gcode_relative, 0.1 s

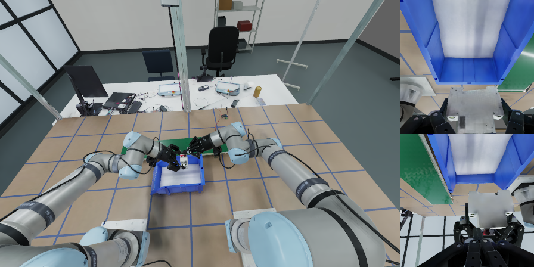R 372 0 288, -2 87 -50, -100 -2 1, 0. L 345 14 233, 2 -67 -74, 100 3 0, 77. Camera -74 -61 971, 64 -3 -77, -7 -100 -2

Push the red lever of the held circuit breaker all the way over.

T1 G91 G1 X-2.1 Y-0.1 Z1.3 A0.0 B0.0 C0.0 S0.1
T2 G91 G1 X0.0 Y0.0 Z0.0 A0.0 B0.0 C0.0 S36.3
